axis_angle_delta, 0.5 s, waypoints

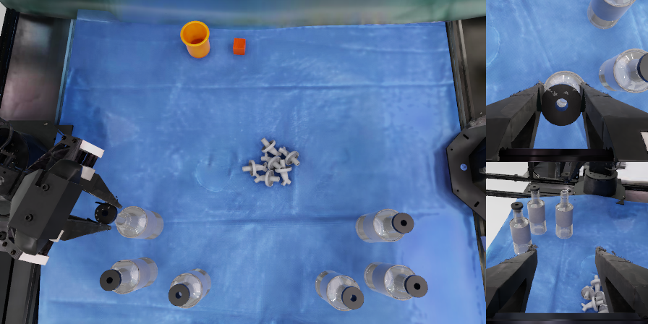R -40 -233 335, -13 98 -14, 99 14 1, 42. L -101 211 206, -21 -50 -84, -93 37 1, 25. Camera -142 5 680, 24 4 -97, 1 -100 -4

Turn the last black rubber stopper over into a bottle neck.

right position: 0.0 0.0 0.0; gripper: 4.3
left position: -0.1 0.0 -0.6; rotation: 0.90 -0.42 -0.08 0.8; gripper: 0.0
